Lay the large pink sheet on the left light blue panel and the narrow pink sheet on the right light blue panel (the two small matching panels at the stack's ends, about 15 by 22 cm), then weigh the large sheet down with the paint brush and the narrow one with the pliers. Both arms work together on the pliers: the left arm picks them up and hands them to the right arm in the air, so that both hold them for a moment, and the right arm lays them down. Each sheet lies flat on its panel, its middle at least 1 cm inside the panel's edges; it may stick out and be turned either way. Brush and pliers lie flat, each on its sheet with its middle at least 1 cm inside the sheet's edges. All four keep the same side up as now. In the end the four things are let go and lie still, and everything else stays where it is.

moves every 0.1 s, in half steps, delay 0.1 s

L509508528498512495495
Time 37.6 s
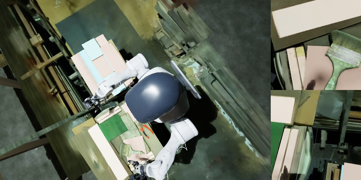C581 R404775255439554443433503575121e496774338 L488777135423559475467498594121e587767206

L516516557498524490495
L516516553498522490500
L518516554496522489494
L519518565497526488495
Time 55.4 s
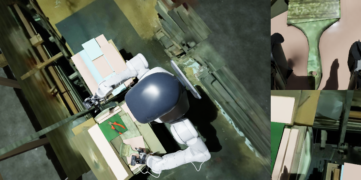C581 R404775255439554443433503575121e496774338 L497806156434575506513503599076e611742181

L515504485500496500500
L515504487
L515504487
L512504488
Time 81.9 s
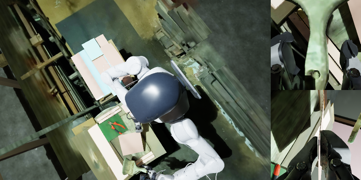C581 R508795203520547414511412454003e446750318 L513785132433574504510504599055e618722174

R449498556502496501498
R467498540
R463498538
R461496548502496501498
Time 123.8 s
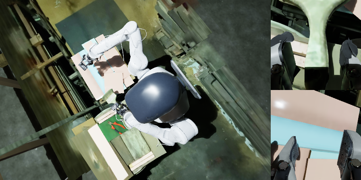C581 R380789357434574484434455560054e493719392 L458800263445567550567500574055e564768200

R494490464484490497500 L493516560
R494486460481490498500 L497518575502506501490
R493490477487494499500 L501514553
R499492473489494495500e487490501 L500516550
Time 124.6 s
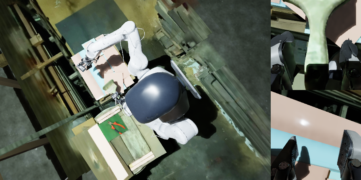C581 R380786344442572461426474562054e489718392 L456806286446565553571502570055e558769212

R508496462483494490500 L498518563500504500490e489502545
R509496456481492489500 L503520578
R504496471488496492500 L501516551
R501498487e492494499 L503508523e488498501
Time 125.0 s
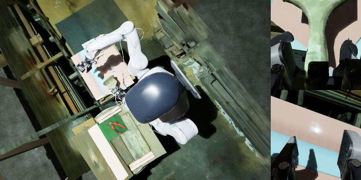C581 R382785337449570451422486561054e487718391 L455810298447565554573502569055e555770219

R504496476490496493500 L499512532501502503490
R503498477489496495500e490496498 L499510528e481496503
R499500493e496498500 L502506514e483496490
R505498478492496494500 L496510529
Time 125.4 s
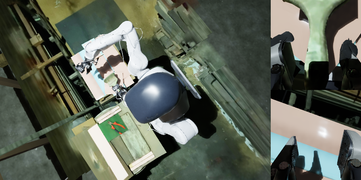C581 R382785334452569446421492561054e485717391 L456812303447564555573502568055e552769220

R505498478492496494500e490498498 L497510527e478494505
R501500492e496500498 L503504517e480494491
R504498482492498494500 L497510523499504502490
R504498480492498494500 L498510523
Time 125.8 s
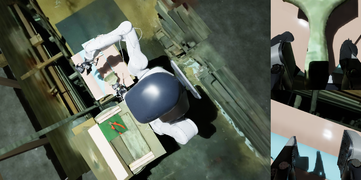C581 R383784330455568442420498560054e484717391 L455813307447564555573502568055e548768220

R500500491 L501522522
Re500500500 L498520510e488496501
L502526510
L497526512
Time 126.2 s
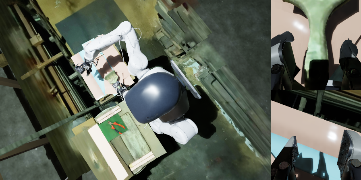C581 R384784329456567440419500559054e483717390 L455817311448564556574502567055e546767222

L500522509
L500518504
L500518504
L503520503
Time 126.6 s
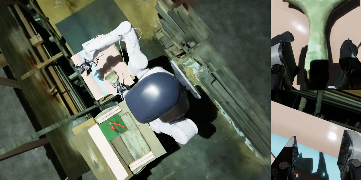C581 R384784329456567440419500559054e483717390 L455822312448564556575502567055e545767223

L503516503
L501512503
L501512503
L502514501
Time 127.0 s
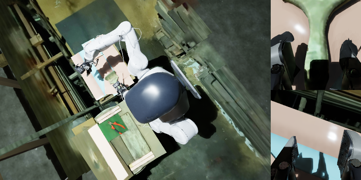C581 R384784329456567440419500559054e483717390 L455824312447564556574502567055e545767224

L504516502
L504512502
L504508502e494498495
L504504502
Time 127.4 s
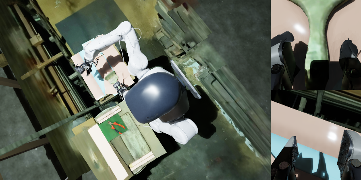C581 R384784329456567440419500559054e483717390 L455826312448564556574502567055e544767224

hold
hold
hold
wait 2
L501502498498500499526
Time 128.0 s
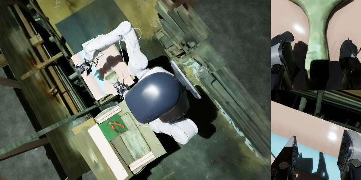C581 R384784329456567440419500559054e483717390 L455826312448564556575502567054e544766224

L501502498498500499526
L500498500500500500522
L499498502500500500506
hold
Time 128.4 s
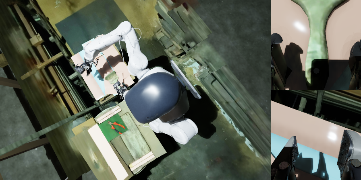C581 R384784329456567440419500559054e483717390 L455827312448565556575502567079e544766223

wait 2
L499466502
L500436500
L494418493
L494424484
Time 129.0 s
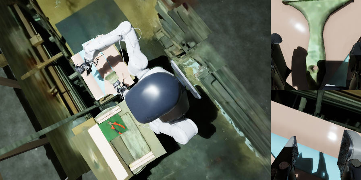C581 R384784329456567440419500559054e483717390 L456819312449566555575502566080e544767222

L494446460502496501500
L496462439502494501500
L496478439498494499500
L496480441500494500507
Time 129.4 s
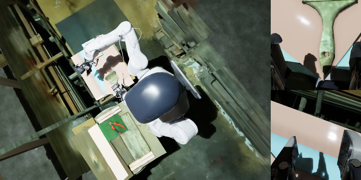C581 R384784329456567440419500559054e483717390 L455810303447566554573502569080e546767215

L496480435500494500507
L497484424499494497505
L498486455
L497488453500496500500
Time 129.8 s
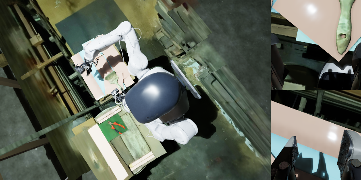C581 R384784329456567440419500559054e483717390 L455807290446567551570501572086e550767207

L500486441498496499500
L498484425498494499500
L498486455e518500484
L497488453500498500507e519500487
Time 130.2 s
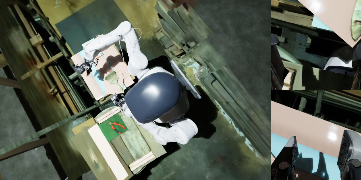C581 R384784329456567440419500559054e483717390 L455805279445568549567501574086e553766201

L502488442501496498507
L498488425498494499505
L500492456
L497494453500496500500
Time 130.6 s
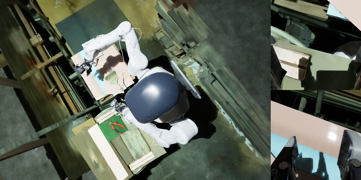C581 R384784329456567440419500559054e483717390 L455803267444569547564500576093e557766196

L498494440501496498500
L495494423498494499500
L496494455
L496496455497498501500
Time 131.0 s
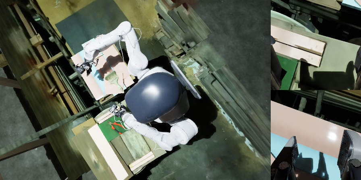C581 R384784329456567440419500559054e483717390 L455803256443569544561500579093e560764191

L498498440500498500500
L493500422500494500500
L495504423497494501500
L494510425497494501500
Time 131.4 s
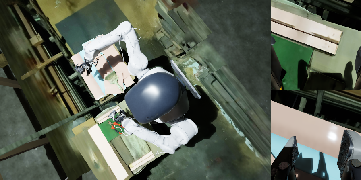C581 R384784329456567440419500559054e483717390 L454803244442570543559499581093e563762186

L494512425
L497506453
L497506453498496499500e511498496
L497508442500496500500e511496494
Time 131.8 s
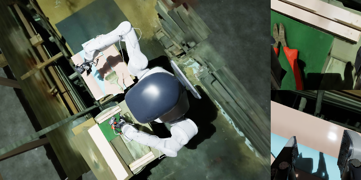C581 R384784329456567440419500559054e483717390 L453804232441570540557500582093e566759182

L496514430501494498500
L499510453
L497506463498498499500
L498504464
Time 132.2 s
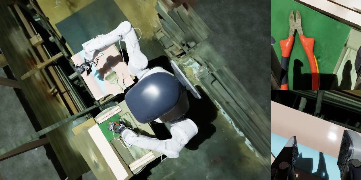C581 R384784329456567440419500559054e483717390 L453807221441571539554499584093e567758181

L497504462499498502500
L498504471
L499504478
L500502480500500500500
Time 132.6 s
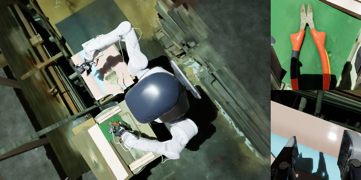C581 R384784329456567440419500559054e483717390 L452808215440570537553500585093e568757179

L499500482
L498502484
L498500484500500500500
L500500485
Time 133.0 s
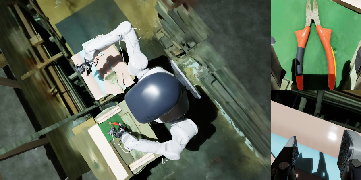C581 R384784329456567440419500559054e483717390 L452808212440571537552500585093e568757178

L500500489
L501500494
hold
hold
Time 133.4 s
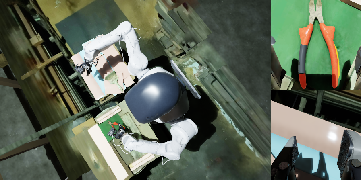C581 R384784329456567440419500559054e483717390 L452808210440571537552500585093e568756178

hold
hold
hold
hold
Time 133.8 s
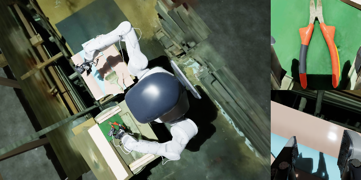C581 R384784329456567440419500559054e483717390 L452808210440571537552500585093e568757178

L507528494498498499500
L516552489498496499500
L520548496
L517540497
L513538495500498500500
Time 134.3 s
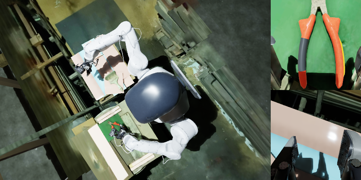C581 R384784329456567440419500559054e483717390 L453815208439571535551501586093e570757179

L519542497
L515534500
L510528502
L507524503
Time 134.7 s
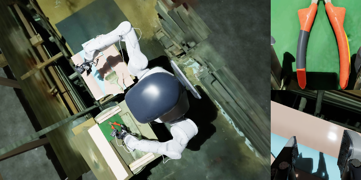C581 R384784329456567440419500559054e483717390 L455821207438570535550501587093e571758179

L506522507
L504514506
L503514508
L504516506
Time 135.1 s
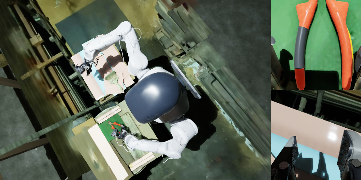C581 R384784329456567440419500559054e483717390 L456824206438571535550501587093e571758180

L504518506
L504516506
L503510508501500498460
L504506506501500498460
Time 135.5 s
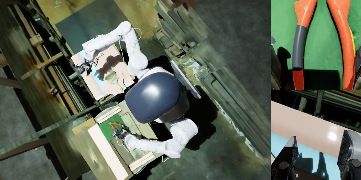C581 R384784329456567440419500559054e483717390 L456826207438571535550501587088e570758180

L505506504501500498460
L503506503501500498460
L503506503501500498460
L505506504
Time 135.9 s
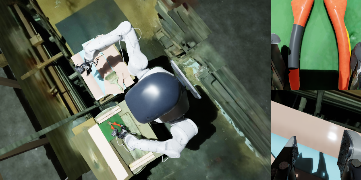C581 R384784329456567440419500559054e483717390 L456826207438570535550500587083e570758180

L505506504
L505506504
L505506504
L505506504
L505504502
L505504502
L505504504
L505506504
L505506502
L505504502
L505504504
L505504504
R520496476500488500500 L505486502
R539494452500478500500 L505466504
R541494446499476502500 L497452501
R541494446500474500500 L488446503500502504490
R545494443500474500500 L489448506500506504490
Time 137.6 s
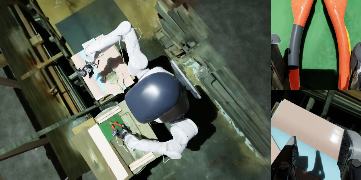C581 R391783320465567434412500547054e482716390 L457822208441572536551499586083e571757179

R544494445500476500500 L488448508500508504490
R545496443500476500500e482482496 L488454517500514504490
R546498442500474500500e476478496 L487458525500520504490
R546498446501474498500 L486462527498522504490
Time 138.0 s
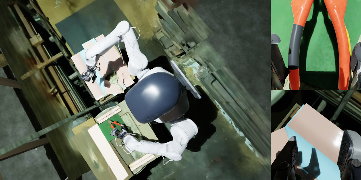C581 R400782308478567429405500530054e479714390 L457814210443572541557499582083e570756177

R547498449501476498500 L485464533500524504490
R548498447500476500500 L486464536501526503490
R547500449500478500500 L488468532499524502490
R547504449500478500500 L486466531501524503490
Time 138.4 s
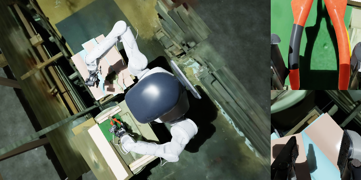C581 R409781297490567426401500513054e475713388 L455808217451572550571499570083e564755176

R551506448500476500500 L487468534501526503490
R550506452500478500500 L486468531501524503490
R550506452500480500500 L488468532501524503490
R553508449501480498500 L487468534499526502490e452468481
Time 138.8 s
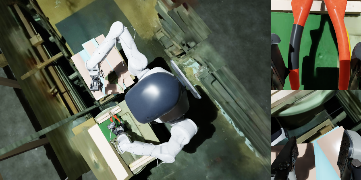C581 R418782287502567426400499497054e470711386 L454803223461571558583499557083e557752175

R552508451501482498500 L488468532499526502490e451462478
R552508453500482500500 L490468528498526504490
R552508453500480500500 L489470530501526503490
R548508456501482498500 L488470532501524503490e452464490
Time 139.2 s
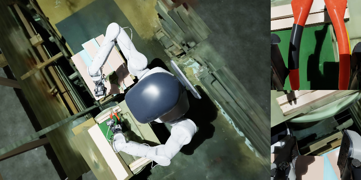C581 R428783277511567427401499484054e464710383 L453799230472571565592499540083e548747172

R531506474501488498500 L489480519499512502490e466462483
R527504479498490499500 L494490504
R525504478498490499500 L496496498
R527506479501492498500 L496494500
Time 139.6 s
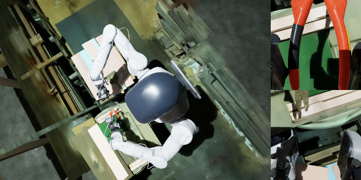C581 R435784271518567428403500475054e459709380 L453796233478571566595499532083e542742170

R521506483500494500500 L495492502e489470480
R519504487500494500500 L495492502e488462477
R514502489501494498500 L495494496
R513502490 L495494502
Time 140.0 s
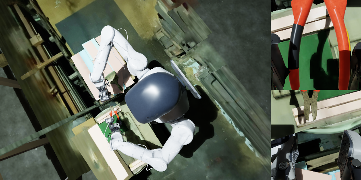C581 R438785268522567429404500471054e456708377 L453796233478571567595499532083e541738168

R510504491500496500500 L494492504
R512504492 L494492504e490474487
R512502492500496500500 L494492504e489468484
R509502495 L497496497
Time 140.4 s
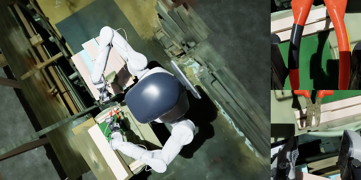C581 R440785266523567429405500469054e454708376 L452796233478571567595499532083e540736167

R505502498 L496494500
L495494502
L494492504
L494492504
L495494502
L495494502
L495494502
L495494502
L495494502
L497494503
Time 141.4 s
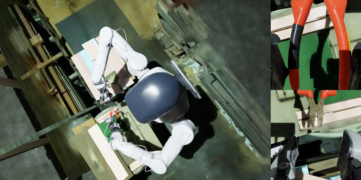C581 R441785265524567430405500468054e453708375 L452796233478571567595499532083e540734166

L497496503
L499496502
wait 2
R507516484
R515530467
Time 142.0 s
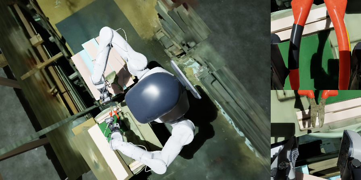C581 R441786264524567429405500468054e453708375 L452795233477571567595500532083e539734166

R516524479
R513522482
R511524476500502500500
R514524478
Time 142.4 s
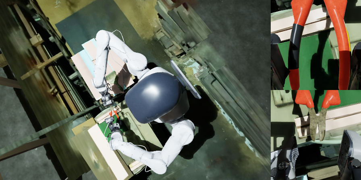C581 R444790259523566429405499468054e448707370 L452795233477571567595500532083e540734166

R509516489
R504512491
R503512488
R505512489
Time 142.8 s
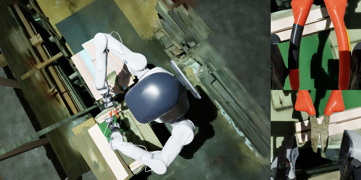C581 R445794256523567429405500468054e445708366 L452795233477571567595500532083e540734166

R503510493
R503510493
R502508490
R502508490
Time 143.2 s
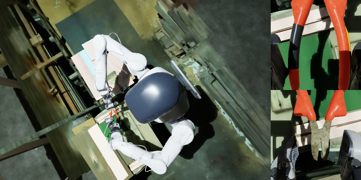C581 R446796254524567429405500468054e443708363 L452795233477571567595500532083e540734166

R501508492
R500506496502500501460
R498502499502502501460
R498500499500502500460
